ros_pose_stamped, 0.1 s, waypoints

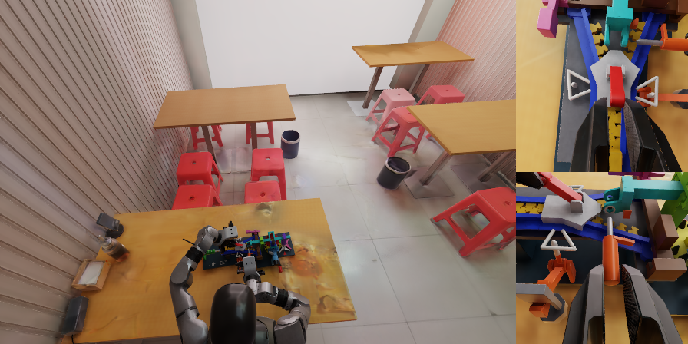R 296 -21 87, 87 5 -48, 8 -100 4, 11. L 365 44 115, 7 -56 -83, -99 -14 1, 10. Camera -74 -67 1085, 67 -2 -74, -6 -100 -3
right_pose: {position: {x: 0.2957, y: -0.0207, z: 0.0870}, orientation: {x: -0.860, y: -0.044, z: -0.509, w: 0.004}}
right_gripper: {position: 0.0111}
left_pose: {position: {x: 0.3655, y: 0.0438, z: 0.1154}, orientation: {x: 0.723, y: -0.625, z: 0.218, w: 0.196}}
left_gripper: {position: 0.0103}

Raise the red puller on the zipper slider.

right_pose: {position: {x: 0.2956, y: -0.0206, z: 0.0872}, orientation: {x: -0.859, y: -0.045, z: -0.510, w: 0.011}}
right_gripper: {position: 0.0000}
left_pose: {position: {x: 0.3664, y: 0.0349, z: 0.1235}, orientation: {x: 0.715, y: -0.630, z: 0.229, w: 0.199}}
left_gripper: {position: 0.0078}
